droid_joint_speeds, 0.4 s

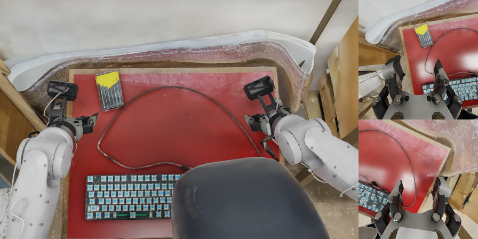R joints -55 -36 47 -118 -39 30 61, 453 -197 149, 58 18 -79, 31 -95 1, 78. L joints 73 -54 -81 -109 51 4 -64, 497 282 169, 65 -17 -74, -26 -97 0, 79. Camera 79 66 1284, 32 -4 -95, -12 -99 0

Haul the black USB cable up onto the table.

[-0.14, 0.12, 0.11, -0.13, 0.07, 0.07, -0.13, 0.34, 0.00, 0.00, 0.00, 0.00, 0.00, 0.00, 0.00, 0.34]
